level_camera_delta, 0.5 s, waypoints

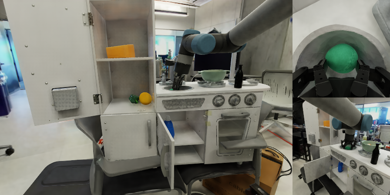R 148 168 733, -22 97 10, 41 0 91, 54. Camera 406, -1 25 97, 100 4 0

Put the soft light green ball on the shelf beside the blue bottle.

R508426486502513504460
